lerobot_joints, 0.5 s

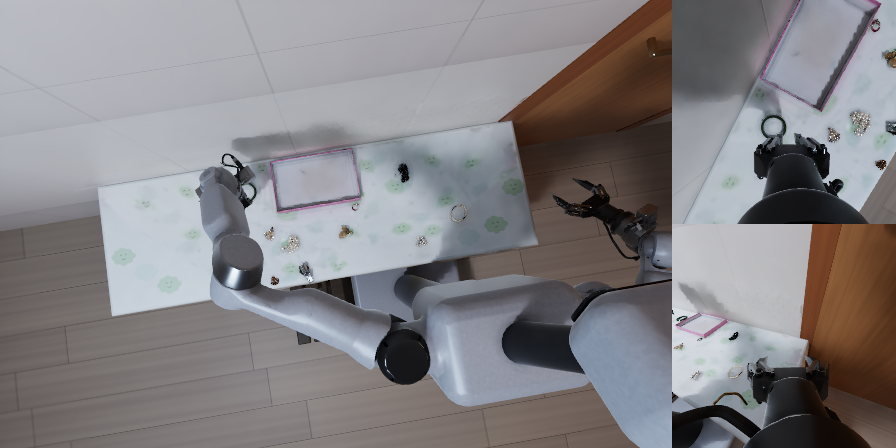R joints -120 58 82 114 31 -20 -51, 288 -438 231, 71 33 -62, 40 -92 -3, 88. L joints 148 33 -62 -57 -50 6 46, 445 574 69, 1 -2 -100, -88 -48 0, 25. Camera 212 297 1284, 8 -2 -100, -17 -99 0
{"right_j1.pos": -120.0, "right_j2.pos": 57.5, "right_j3.pos": 82.5, "right_j4.pos": 113.9, "right_j5.pos": 30.7, "right_j6.pos": -20.4, "right_j7.pos": -50.7, "right_grip.pos": 100, "left_j1.pos": 148.0, "left_j2.pos": 33.4, "left_j3.pos": -61.9, "left_j4.pos": -57.0, "left_j5.pos": -49.9, "left_j6.pos": 6.5, "left_j7.pos": 46.1, "left_grip.pos": 29}

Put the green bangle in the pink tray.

{"right_j1.pos": -120.0, "right_j2.pos": 57.5, "right_j3.pos": 82.5, "right_j4.pos": 113.9, "right_j5.pos": 30.7, "right_j6.pos": -20.4, "right_j7.pos": -50.7, "right_grip.pos": 100, "left_j1.pos": 150.2, "left_j2.pos": 36.0, "left_j3.pos": -62.1, "left_j4.pos": -54.2, "left_j5.pos": -50.0, "left_j6.pos": 6.1, "left_j7.pos": 46.7, "left_grip.pos": 28}
